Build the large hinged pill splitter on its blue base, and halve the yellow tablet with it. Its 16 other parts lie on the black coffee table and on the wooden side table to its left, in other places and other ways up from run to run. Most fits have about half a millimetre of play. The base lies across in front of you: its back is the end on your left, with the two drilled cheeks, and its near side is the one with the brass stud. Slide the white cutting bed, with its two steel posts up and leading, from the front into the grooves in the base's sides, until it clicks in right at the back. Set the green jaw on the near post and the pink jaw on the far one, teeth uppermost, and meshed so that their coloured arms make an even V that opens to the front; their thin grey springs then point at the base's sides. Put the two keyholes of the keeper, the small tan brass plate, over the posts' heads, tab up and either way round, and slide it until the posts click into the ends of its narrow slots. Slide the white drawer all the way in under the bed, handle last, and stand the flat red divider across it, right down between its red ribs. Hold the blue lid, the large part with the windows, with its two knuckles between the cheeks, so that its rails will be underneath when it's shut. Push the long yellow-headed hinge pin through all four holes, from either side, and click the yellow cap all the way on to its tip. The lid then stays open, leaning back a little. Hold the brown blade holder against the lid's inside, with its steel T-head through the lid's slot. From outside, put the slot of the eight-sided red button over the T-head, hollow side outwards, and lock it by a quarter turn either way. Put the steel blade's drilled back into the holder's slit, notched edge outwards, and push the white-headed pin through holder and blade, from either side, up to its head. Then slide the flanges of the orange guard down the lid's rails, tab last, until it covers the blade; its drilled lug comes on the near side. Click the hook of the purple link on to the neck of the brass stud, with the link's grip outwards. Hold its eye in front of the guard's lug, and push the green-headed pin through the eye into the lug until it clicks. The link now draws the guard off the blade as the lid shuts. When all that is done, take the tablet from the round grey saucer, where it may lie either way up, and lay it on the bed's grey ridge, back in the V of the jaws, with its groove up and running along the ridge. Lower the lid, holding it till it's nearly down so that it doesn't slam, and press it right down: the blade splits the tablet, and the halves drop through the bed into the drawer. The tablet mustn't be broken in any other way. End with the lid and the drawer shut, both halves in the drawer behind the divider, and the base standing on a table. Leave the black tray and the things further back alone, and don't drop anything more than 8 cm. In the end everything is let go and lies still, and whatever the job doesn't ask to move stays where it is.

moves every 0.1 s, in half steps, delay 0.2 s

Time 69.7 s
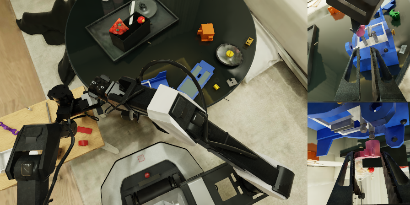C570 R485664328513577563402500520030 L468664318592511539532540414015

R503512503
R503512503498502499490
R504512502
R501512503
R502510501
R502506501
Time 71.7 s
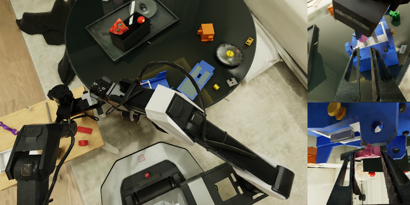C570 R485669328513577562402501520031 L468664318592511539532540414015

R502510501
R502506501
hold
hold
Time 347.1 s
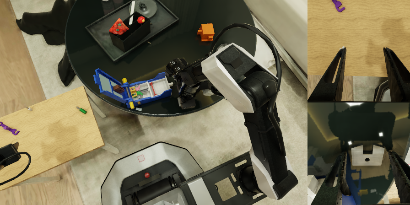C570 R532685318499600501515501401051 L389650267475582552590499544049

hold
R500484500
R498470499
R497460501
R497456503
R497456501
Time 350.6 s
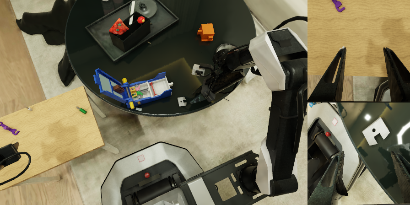C570 R541674317431569479527552581057 L389650267475582552590499544049

R517518505550470535500
R514522504551474533500
R513524501550476531500
R495524496527486518500
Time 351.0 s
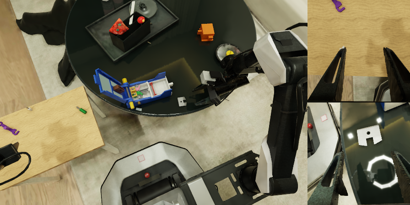C570 R543676319419557484493518598057 L389650267475582552590499544049

R480524491504498506500
R480512491
R489504491
R497500497
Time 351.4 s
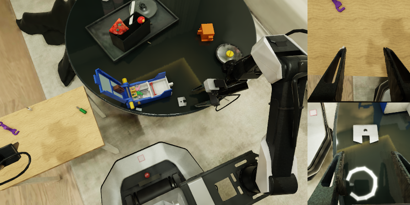C570 R542680319415551487484499599057 L389650267475582552590499544049

hold
hold
hold
hold
hold
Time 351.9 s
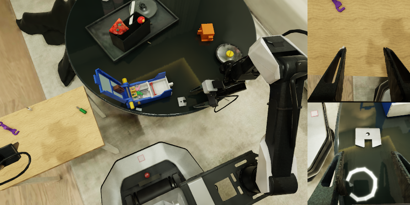C570 R541680318415550486483499599057 L389650267475582552590499544049

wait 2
R494504499
R489506500
R487506499
R488504497
R487504499
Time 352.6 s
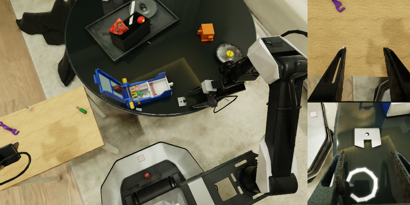C570 R541681318414550487485499599057 L389650267475582552590499544049

R487506499499500497500
R486508498
R490506498
R489506500
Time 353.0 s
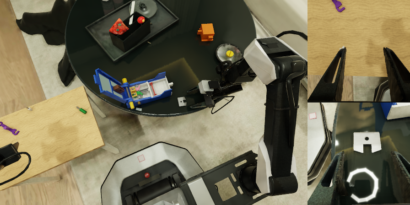C570 R538682318415550487485500599057 L389650267475582552590499544049

R487508499
R486508498
R490506498
R494510499
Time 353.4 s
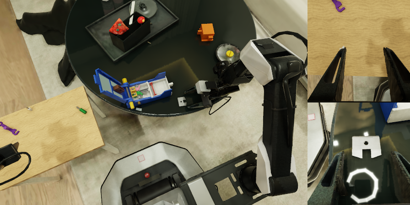C570 R536683319415550487485500599057 L389650267475582552590499544049

R496512500
R496516498
R495516498
R497514497
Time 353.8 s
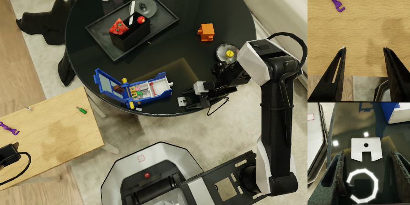C570 R534684319414550487485500599057 L389650267475582552590499544049

R500500500500500500500
R500500500
hold
hold
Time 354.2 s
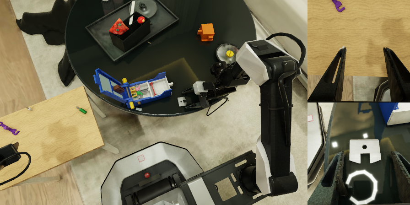C570 R534684319414549487485499599057 L389650267475582552590499544049

R500502500500500500469
R500502500500500500469
R500502500500500500482
R500502500500500500488
R500502500500500500488
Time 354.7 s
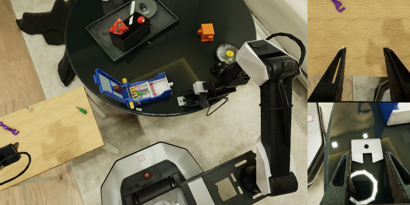C570 R534684319414549487485499599039 L389650267475582552590499544049

R500502500500500500488
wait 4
R502488496
R502476495498500499490
R494452489512492497490
R484432486530486496490
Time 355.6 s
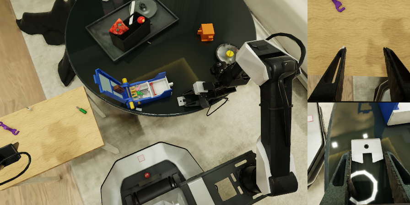C570 R534684318414549487485500599039 L389650267475582552590499544049

R468420484551476499490
R461420480564470498490
R452428485569468498490
R446434489571468499490
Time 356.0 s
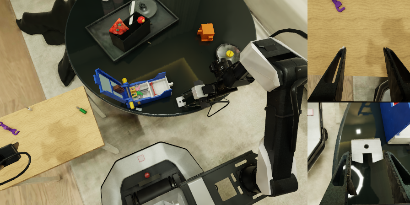C570 R531675315418556489473479594039 L389650267475582552590499544049

R436442500572470501490
R430444504571470503490
R415448515573472504490
R403450522572472506490
